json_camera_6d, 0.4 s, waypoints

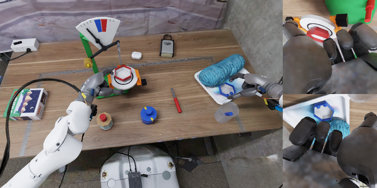R 413 -15 757, -31 41 86, -35 79 -50, 82, tips -56 -118 237, -54 -217 237, -14 -136 142, 7 -136 145, 23 -142 130. L -113 -41 733, 56 10 82, -51 -74 43, 91, tips -48 114 231, -50 222 232, -12 139 144, 10 141 147, 28 145 133. Camera 788, 0 -50 -86
{"right": {"position": [0.413, -0.015, 0.757], "rotation": [0.883, 0.458, 0.102, -0.352, 0.789, -0.503], "gripper": 0.082, "thumb": [-0.056, -0.118, 0.237], "index": [-0.054, -0.217, 0.237], "middle": [-0.014, -0.136, 0.142], "ring": [0.007, -0.136, 0.145], "little": [0.023, -0.142, 0.130]}, "left": {"position": [-0.113, -0.041, 0.733], "rotation": [-0.654, 0.661, 0.369, -0.507, -0.744, 0.435], "gripper": 0.091, "thumb": [-0.048, 0.114, 0.231], "index": [-0.050, 0.222, 0.232], "middle": [-0.012, 0.139, 0.144], "ring": [0.010, 0.141, 0.147], "little": [0.028, 0.145, 0.133]}}

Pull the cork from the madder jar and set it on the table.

{"right": {"position": [0.377, -0.004, 0.728], "rotation": [0.888, 0.423, 0.179, -0.278, 0.806, -0.524], "gripper": 0.077, "thumb": [-0.056, -0.119, 0.237], "index": [-0.054, -0.216, 0.237], "middle": [-0.014, -0.136, 0.142], "ring": [0.007, -0.136, 0.145], "little": [0.023, -0.142, 0.130]}, "left": {"position": [-0.148, -0.006, 0.716], "rotation": [-0.654, 0.635, 0.412, -0.466, -0.766, 0.442], "gripper": 0.094, "thumb": [-0.048, 0.114, 0.232], "index": [-0.050, 0.221, 0.232], "middle": [-0.012, 0.139, 0.144], "ring": [0.010, 0.141, 0.147], "little": [0.028, 0.145, 0.133]}}
